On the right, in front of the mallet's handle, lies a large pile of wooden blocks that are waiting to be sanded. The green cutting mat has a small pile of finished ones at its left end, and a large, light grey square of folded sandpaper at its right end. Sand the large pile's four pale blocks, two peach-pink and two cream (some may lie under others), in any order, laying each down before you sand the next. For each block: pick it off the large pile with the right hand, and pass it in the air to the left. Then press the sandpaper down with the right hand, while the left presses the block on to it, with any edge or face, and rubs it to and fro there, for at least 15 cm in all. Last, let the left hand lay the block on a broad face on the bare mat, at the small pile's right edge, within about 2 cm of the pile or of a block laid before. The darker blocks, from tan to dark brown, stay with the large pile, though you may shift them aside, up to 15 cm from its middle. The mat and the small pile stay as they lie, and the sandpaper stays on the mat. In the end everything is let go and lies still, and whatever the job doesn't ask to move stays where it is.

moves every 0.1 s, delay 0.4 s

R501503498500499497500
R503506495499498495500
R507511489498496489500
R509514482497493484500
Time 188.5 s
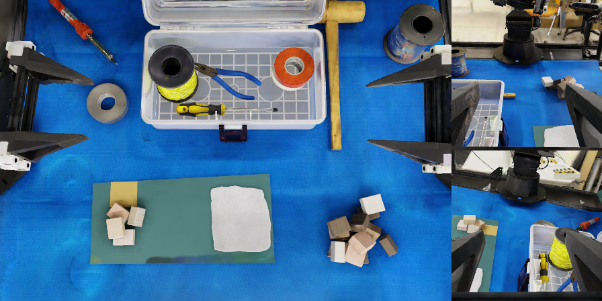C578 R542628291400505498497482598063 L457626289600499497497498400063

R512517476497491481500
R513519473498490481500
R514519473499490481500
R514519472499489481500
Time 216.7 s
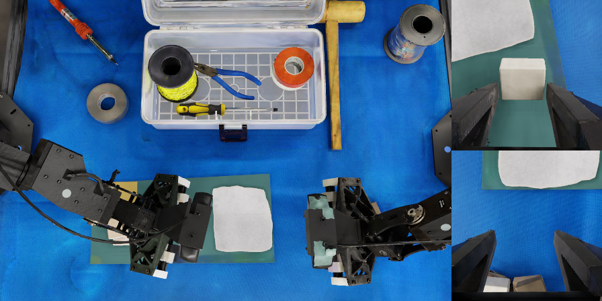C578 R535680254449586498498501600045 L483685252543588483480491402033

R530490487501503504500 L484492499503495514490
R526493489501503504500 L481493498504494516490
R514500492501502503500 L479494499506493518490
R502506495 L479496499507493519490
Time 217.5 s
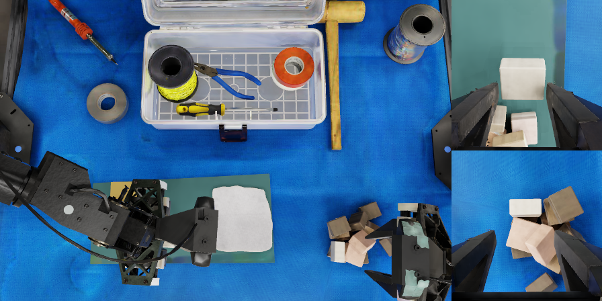C578 R554675247444582503507501600045 L470683252509599495498495400033

L497512499
L497510500
L496509501
L496509502
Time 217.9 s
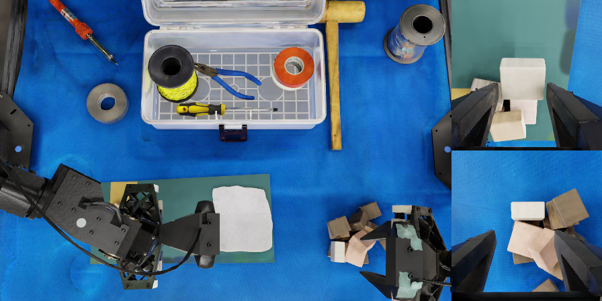C578 R553677246443582503506501600045 L467686252499600500502500400033

L495510503
L495510502
L495508502
L496506502
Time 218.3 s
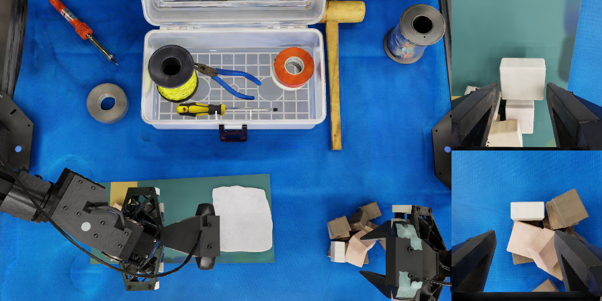C578 R553677246443582503507501600045 L467689251500600499503499400033

L496506503
L496504502
L496503502
L496502502
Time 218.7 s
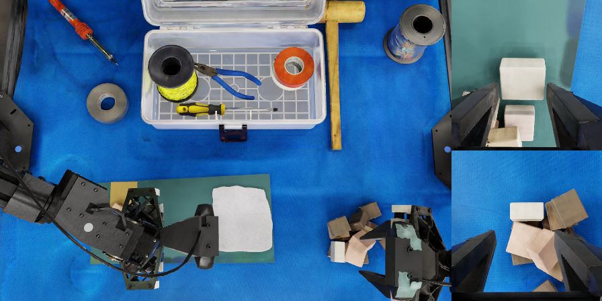C578 R553677247443582504507500600045 L467691251500600499503499400033

L497501502
L496501503
L496501503
L497500502
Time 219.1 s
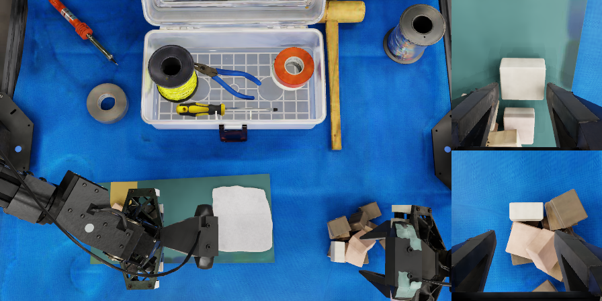C578 R553677247443582504507500600045 L467692251500600500503500400033

hold
hold
hold
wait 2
R498503500499499500500 L501500500500501500515
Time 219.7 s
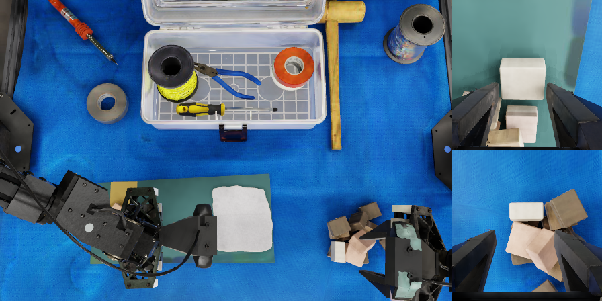C578 R553677247443582504507500600045 L466693252498600500503500400033

R498506499499498500500 L501500500500501500515
R495514500 L501498500500501500513
R492522503501499499500 L501497499
R489525505 L503488498
R488525505501502499500 L505479498
R493517505 L506481497
R497510503 L506480497
